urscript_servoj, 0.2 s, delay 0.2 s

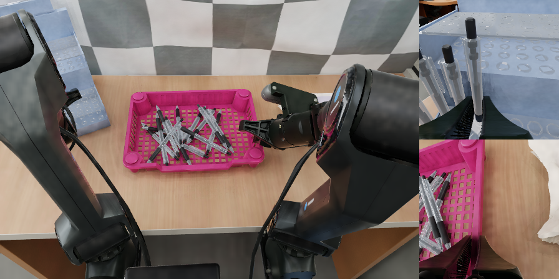R joints -21 78 -18 66 31 -73, 239 -132 44, 50 34 -80, 4 -93 -37, 7. L joints 29 95 -21 -6 -46 4, 314 363 89, 75 53 -39, 58 -82 -1, 9. Camera -192 1 581, 62 -3 -78, -2 -100 2
servoj([-0.3634, 1.3651, -0.3206, 1.1511, 0.5389, -1.2771]) # right
rq_move(237) # right
servoj([0.5051, 1.6620, -0.3751, -0.1062, -0.8091, 0.0682]) # left
rq_move(231) # left

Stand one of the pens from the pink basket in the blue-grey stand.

servoj([-0.3624, 1.3709, -0.3175, 1.1352, 0.5406, -1.2623]) # right
rq_move(252) # right
servoj([0.5191, 1.7132, -0.3513, -0.0671, -0.8700, 0.0154]) # left
rq_move(246) # left
